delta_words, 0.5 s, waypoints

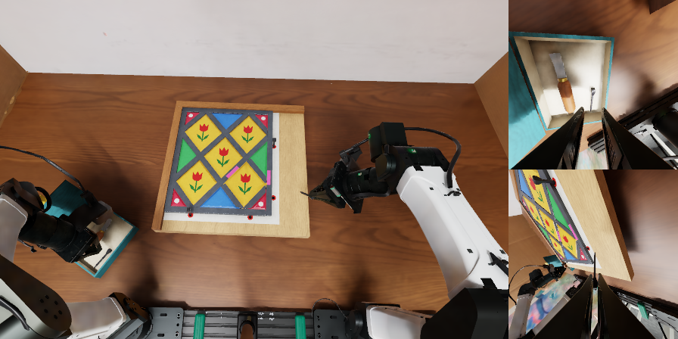R 149 594 223, -64 76 10, 66 61 -45, 6. L -372 683 119, 18 98 -7, 84 -19 -51, 22. Camera 751, 1 90 43, 100 -2 0

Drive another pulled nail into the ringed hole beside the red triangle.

R left 44 up 8 away 3 tipnear 31 cw 40 tipright 1 close 6 L right 9 down 5 away 3 tipaway 3 cw 4 tipright 5 open 1
